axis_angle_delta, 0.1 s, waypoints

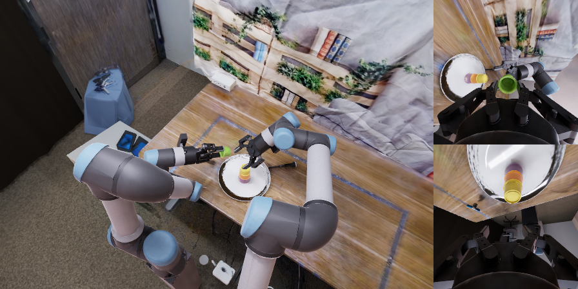R 491 212 190, -57 45 -68, -56 -83 -8, 80. L 427 287 268, 75 -61 -26, 13 -25 96, 46. Camera -93 -58 1262, 46 31 -83, 56 -83 0

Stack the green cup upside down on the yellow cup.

right position: -0.6 1.3 1.7; rotation: 0.64 0.76 -0.03 14.9; gripper: 8.0
left position: 0.0 0.0 0.0; rotation: 0.16 -0.69 0.71 0.3; gripper: 3.7
